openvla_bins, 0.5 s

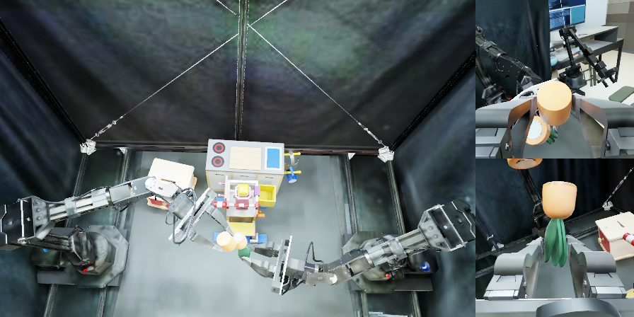R 23 251 915, -96 -18 21, 27 -70 66, 24. L -30 195 821, 80 59 -13, -60 76 -27, 35. Camera 1245, 2 -44 -90

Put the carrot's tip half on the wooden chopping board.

131 105 135 64 121 160 0 128 128 128 128 128 128 0
